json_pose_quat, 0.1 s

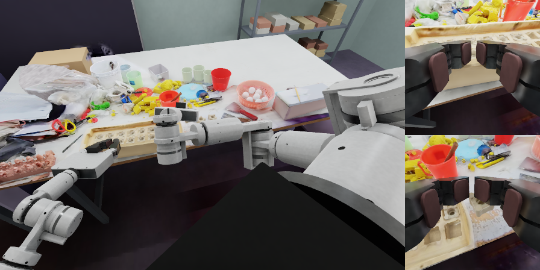R 643 -458 160, 57 -54 -62, -74 -67 -9, 13. L 750 -120 103, 63 -62 -47, -69 -72 1, 22. Base. Head -42 48. Camera 45 -42 785, 50 -45 -74, -67 -74 -1
{"right": {"position": [0.643, -0.458, 0.160], "rotation": [0.138, 0.816, -0.381, 0.411], "gripper": 0.013}, "left": {"position": [0.750, -0.120, 0.103], "rotation": [0.196, 0.796, -0.320, 0.475], "gripper": 0.022}, "base": [0.000, 0.000, 0.000], "head": [-0.736, 0.836]}

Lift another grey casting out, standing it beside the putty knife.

{"right": {"position": [0.640, -0.468, 0.159], "rotation": [0.136, 0.818, -0.377, 0.413]}, "base": [0.000, 0.000, -0.001]}
